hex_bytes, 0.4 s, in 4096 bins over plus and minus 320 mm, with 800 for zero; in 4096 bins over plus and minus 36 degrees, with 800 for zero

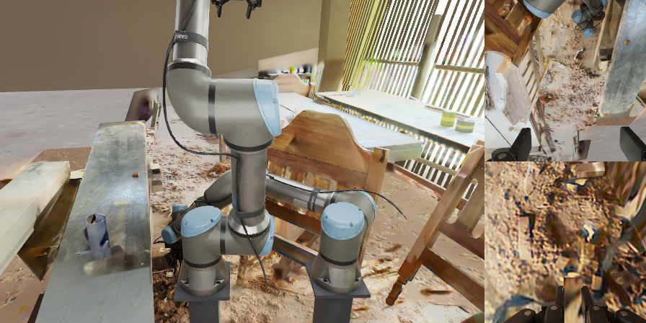R -308 1069 1324, -5 92 -38, -99 0 12, 19. L -28 -47 1145, -20 78 59, -96 -4 -27, 88. Camera 1151, 0 36 93, 100 0 0

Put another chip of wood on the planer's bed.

8C880160D6C47DDA9AFFB800800800800800800002
